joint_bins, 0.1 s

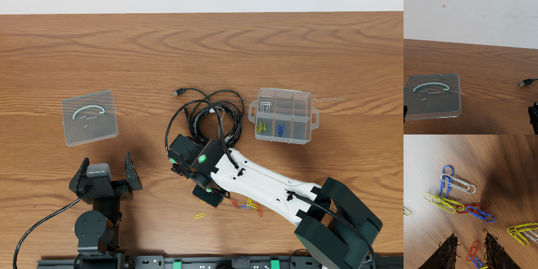R joints 56 109 76 -59 -1 -5, 195 25 54, -2 -3 -100, 86 -50 0, 17. L joints 1 1 1 -8 -5 -3, 240 270 166, 99 11 -13, 12 -99 2, 86. Camera 41 30 897, 34 3 -94, 1 -100 -3

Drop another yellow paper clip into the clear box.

134 129 126 131 128 124 53 128 128 128 128 128 128 253
